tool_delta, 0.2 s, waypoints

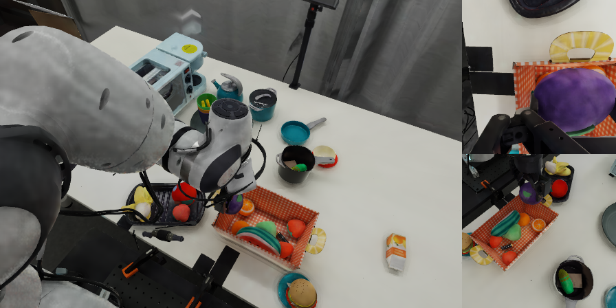R 1 712 380, 0 100 -1, 46 1 89, 74. Camera 871, 0 80 60, 100 0 0

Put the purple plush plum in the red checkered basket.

R490515539500500500460
